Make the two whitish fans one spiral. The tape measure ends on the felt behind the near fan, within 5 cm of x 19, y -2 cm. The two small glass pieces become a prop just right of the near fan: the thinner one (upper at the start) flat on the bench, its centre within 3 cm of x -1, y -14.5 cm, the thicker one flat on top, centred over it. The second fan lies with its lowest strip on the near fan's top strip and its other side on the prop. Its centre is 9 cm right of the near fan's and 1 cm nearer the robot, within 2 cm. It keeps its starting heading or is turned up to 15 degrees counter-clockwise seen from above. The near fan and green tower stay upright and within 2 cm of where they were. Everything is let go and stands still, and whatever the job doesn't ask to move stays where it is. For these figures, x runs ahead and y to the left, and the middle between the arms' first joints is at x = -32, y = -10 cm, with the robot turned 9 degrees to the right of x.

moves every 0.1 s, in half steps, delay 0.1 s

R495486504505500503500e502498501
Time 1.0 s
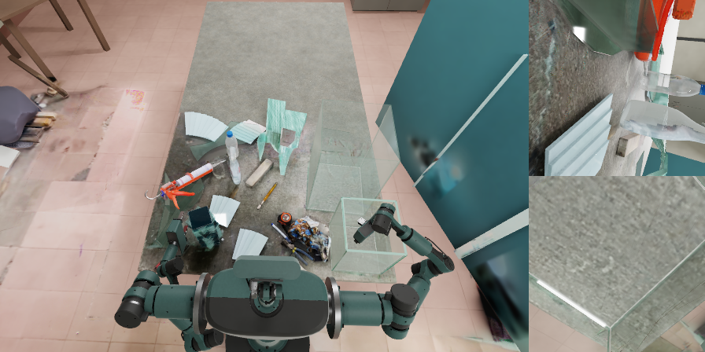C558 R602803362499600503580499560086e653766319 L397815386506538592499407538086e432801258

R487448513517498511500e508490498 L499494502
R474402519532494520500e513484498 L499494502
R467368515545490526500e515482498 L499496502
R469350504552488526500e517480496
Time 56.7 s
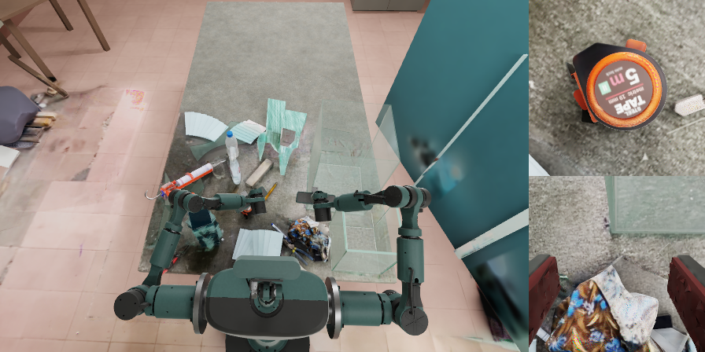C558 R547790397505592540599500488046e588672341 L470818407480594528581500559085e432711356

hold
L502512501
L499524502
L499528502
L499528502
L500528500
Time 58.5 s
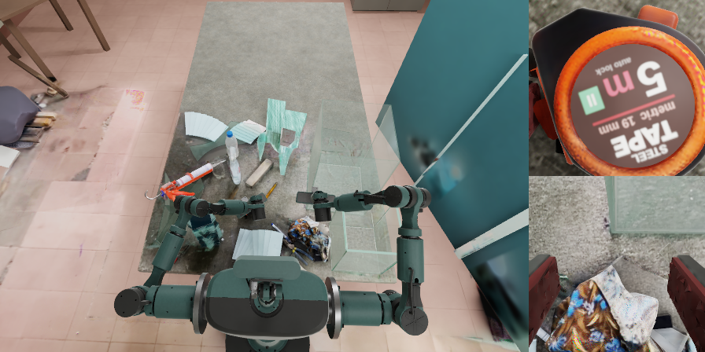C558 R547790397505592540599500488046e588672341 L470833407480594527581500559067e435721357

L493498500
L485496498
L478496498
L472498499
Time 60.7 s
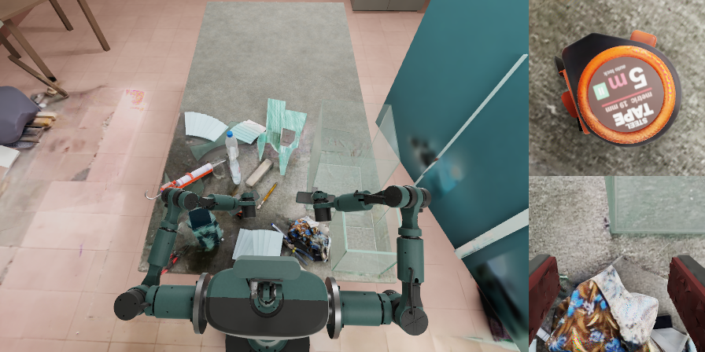C558 R547790397505592540599500488046e588672341 L462823406480594528581499559086e427708357

L504474498
L502474497
L501478498
L500490500
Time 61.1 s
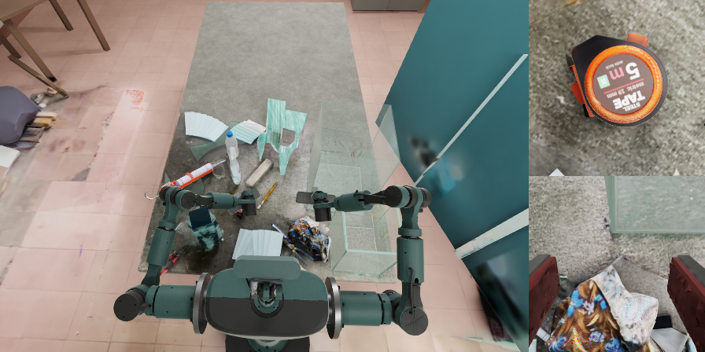C558 R547790397505592540599500488046e588672341 L463818405480594528581499559086e427705357

hold
hold
hold
hold
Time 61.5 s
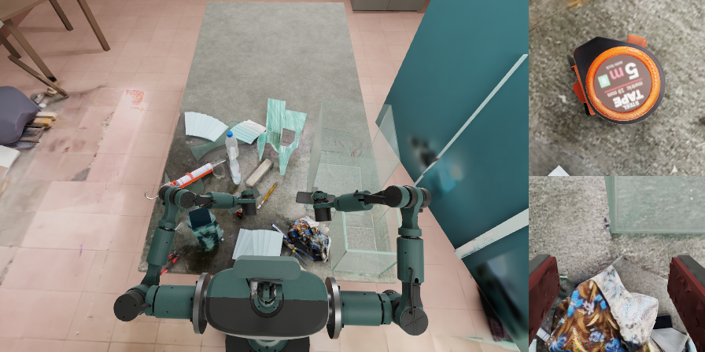C558 R547790397505592540599500488046e588672341 L463817405480594528581499559086e426705357

hold
hold
hold
hold
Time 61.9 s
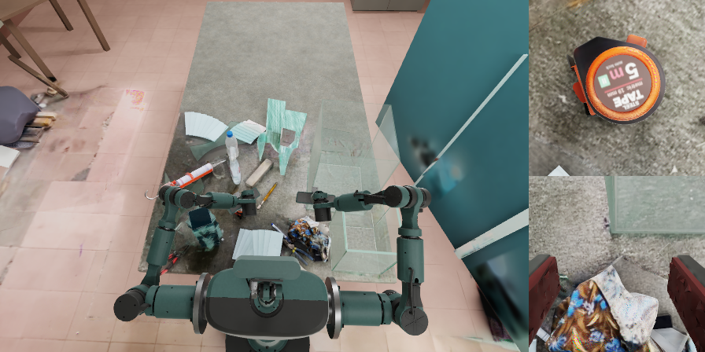C558 R547790397505592540599500488046e588672341 L463817405480594528581499559086e426705357

hold
hold
hold
hold
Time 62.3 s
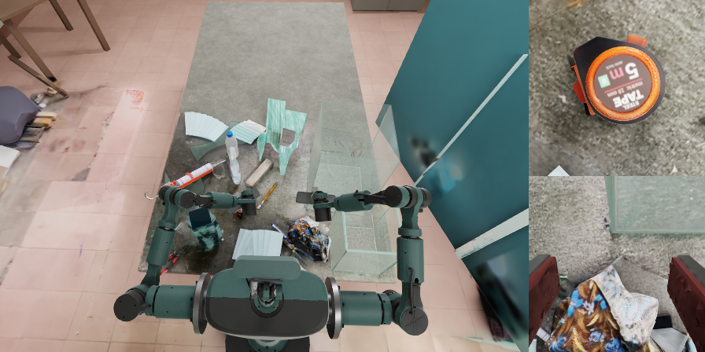C558 R547790397505592540599500488046e588672341 L463817405480594528581499559086e426705357

done
